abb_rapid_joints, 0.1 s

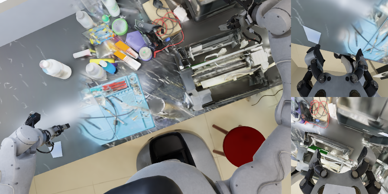R joints -21 -30 55 -72 -18 -19 79, 557 -454 245, 50 20 -84, 37 -93 0, 121. L joints 50 -12 -54 -102 5 40 -85, 353 437 134, 2 -1 -100, 37 -93 1, 100. Camera 276 -103 1005, 12 10 -99, -31 -94 -13
T_ROB_R: MoveAbsJ [-21.4,-30.0,54.8,-72.2,-17.7,-19.2,79.5], vmax, fine, tool0;
T_ROB_R: g_MoveTo 120.6;
T_ROB_L: MoveAbsJ [49.5,-11.5,-53.9,-102.3,5.2,39.6,-84.5], vmax, fine, tool0;
T_ROB_L: g_MoveTo 100.2;

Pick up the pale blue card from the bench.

T_ROB_L: MoveAbsJ [50.9,-5.5,-48.3,-100.4,-8.2,47.6,-72.6], vmax, fine, tool0;
T_ROB_L: g_MoveTo 99.0;
